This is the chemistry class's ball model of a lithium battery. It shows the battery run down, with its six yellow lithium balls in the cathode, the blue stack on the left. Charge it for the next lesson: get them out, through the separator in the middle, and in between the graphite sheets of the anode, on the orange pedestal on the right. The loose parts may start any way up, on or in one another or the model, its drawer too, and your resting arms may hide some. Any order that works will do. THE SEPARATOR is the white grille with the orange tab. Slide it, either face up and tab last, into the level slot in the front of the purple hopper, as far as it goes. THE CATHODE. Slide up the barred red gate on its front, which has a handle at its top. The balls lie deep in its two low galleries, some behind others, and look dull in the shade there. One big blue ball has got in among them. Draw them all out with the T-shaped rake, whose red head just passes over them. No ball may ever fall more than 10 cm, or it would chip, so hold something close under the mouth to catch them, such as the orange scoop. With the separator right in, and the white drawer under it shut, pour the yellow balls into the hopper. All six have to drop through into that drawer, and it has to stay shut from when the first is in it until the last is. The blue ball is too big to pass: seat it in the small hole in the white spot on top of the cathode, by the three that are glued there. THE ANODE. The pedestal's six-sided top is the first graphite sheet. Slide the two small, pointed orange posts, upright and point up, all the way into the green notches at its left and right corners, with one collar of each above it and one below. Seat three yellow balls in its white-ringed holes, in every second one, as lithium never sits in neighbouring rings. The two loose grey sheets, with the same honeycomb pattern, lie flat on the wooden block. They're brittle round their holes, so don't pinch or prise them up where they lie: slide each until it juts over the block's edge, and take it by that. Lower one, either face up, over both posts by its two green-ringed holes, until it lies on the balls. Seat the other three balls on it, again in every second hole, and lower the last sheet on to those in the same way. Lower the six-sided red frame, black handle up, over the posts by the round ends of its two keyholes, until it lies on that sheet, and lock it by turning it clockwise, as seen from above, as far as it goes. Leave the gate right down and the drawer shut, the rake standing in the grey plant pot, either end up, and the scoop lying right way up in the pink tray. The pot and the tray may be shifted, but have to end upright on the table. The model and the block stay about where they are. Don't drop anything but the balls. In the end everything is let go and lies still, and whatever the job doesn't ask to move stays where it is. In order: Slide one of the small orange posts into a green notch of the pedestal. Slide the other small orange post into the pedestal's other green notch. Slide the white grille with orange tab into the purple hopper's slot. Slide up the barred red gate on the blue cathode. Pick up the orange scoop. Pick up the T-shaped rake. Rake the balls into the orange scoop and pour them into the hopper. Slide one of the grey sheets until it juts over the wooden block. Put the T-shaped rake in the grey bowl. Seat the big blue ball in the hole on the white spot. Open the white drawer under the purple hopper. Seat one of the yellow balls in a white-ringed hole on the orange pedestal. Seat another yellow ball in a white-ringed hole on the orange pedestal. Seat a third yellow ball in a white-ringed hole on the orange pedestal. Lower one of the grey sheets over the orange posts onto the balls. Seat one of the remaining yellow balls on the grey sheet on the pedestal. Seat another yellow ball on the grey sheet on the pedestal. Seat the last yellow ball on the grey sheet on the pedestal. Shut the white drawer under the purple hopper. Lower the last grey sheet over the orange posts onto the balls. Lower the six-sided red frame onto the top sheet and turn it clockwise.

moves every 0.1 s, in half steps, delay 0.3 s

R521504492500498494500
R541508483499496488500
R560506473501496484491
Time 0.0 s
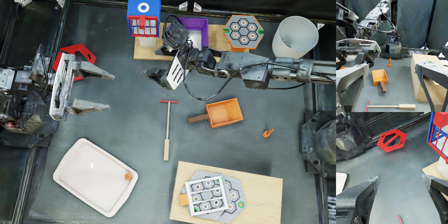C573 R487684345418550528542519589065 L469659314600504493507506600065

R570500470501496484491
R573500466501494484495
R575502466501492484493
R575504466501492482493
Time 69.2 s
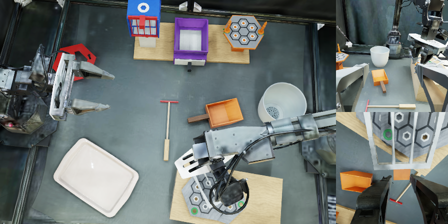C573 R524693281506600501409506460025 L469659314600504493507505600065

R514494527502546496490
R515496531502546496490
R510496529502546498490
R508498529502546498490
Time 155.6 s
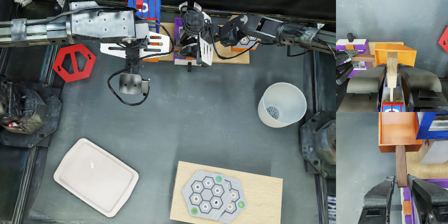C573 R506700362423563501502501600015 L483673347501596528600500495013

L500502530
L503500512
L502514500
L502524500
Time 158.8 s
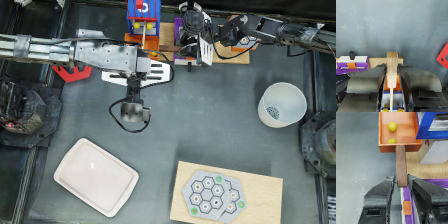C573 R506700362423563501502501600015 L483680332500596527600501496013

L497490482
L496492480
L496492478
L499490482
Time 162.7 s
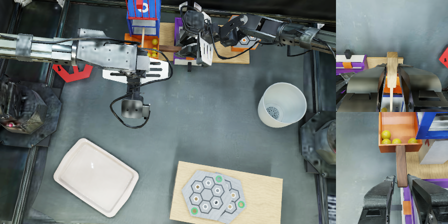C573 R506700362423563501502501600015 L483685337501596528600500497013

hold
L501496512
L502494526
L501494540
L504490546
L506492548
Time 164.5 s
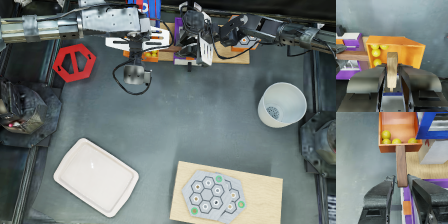C573 R506700362423563501502501600015 L484685357502596529600500496013

L498516498
L496508498
L496508498
L496504498
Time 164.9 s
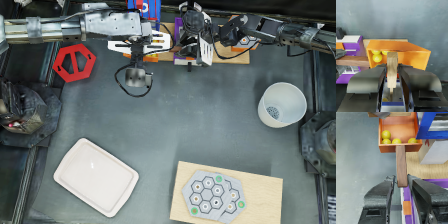C573 R506700362423563501502501600015 L484688357502596528600500496013

L500504498
L499500488
L498500474
L499500460
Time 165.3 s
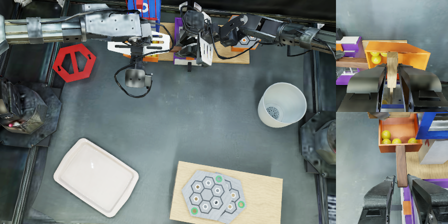C573 R506700362423563501502501600015 L484689357501596528600500496013

L500496452
L498494452
L498490454
L498490456
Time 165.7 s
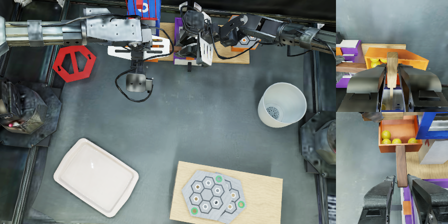C573 R506700362423563501502501600015 L484690353500596528600501498013

L498490454
L498488454
L498488454
L498488454
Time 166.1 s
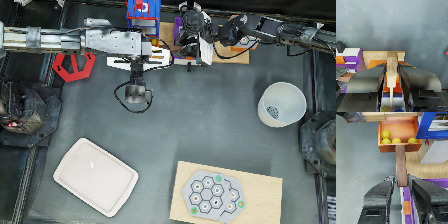C573 R506700362423563501502501600015 L483691346500596528600501497013

L496490454
L498488456
L498488456
L497490468
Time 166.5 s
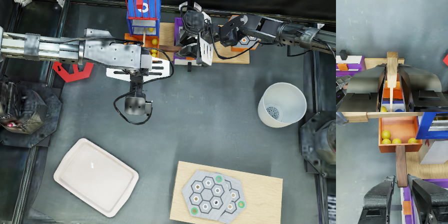C573 R506700362423563501502501600015 L483691339500596529600501497013

L496490470
L496490472
L498490472
L500490478
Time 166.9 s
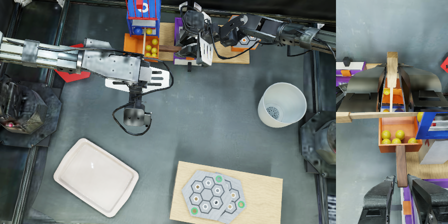C573 R506700362423563501502501600015 L483691333500596529600501497013

L500488480
L498490478
L498488478
L500490474
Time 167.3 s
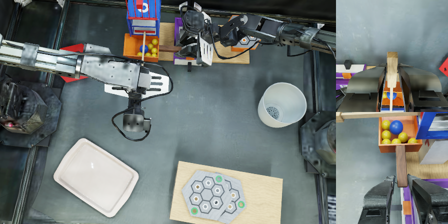C573 R506700362423563501502501600015 L483691330500596529600501497013

L498492480
L501490486
L501490492
L501490492
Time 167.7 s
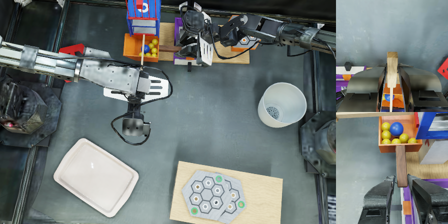C573 R506700362423563501502501600015 L483690327500596529600501497013

L501490494
L501490494
L501490494
L504492496
L502492498
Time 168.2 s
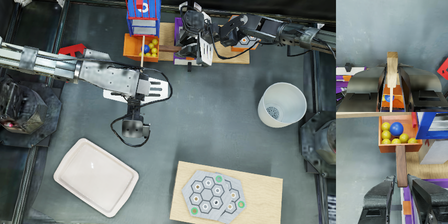C573 R506700362423563501502501600015 L482690327500596529600501497013

L502496500
L502496500
L502496500
hold
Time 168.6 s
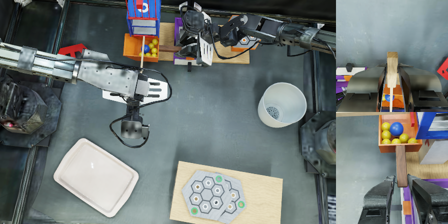C573 R506700362423563501502501600015 L482690326500596529600501496013

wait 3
R501500482 L497494486
R499504462 L494486474
R506500445502506500490 L491478459
R511494435502512500490 L488472451
R519490434502520502490 L486474453
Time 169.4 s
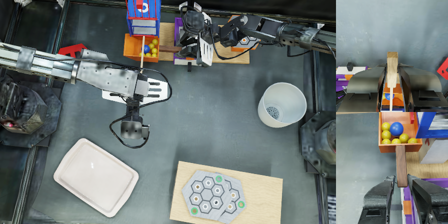C573 R506701362423564502503501600015 L482689325501596529600500497013

R527494440500526502490 L487476459
R534494445500528500490 L492484477
R536496445500528500490 L497492492
R536496445500530500490
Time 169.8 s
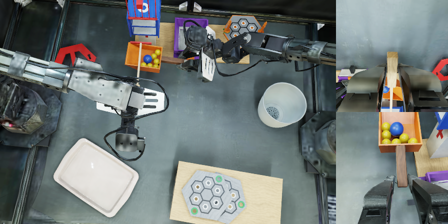C573 R509701351423563511514500599015 L480684316501596529600500496013

R540498447498530500490
R547502456500528500490
R551502466500530500490
R558504479502530500490
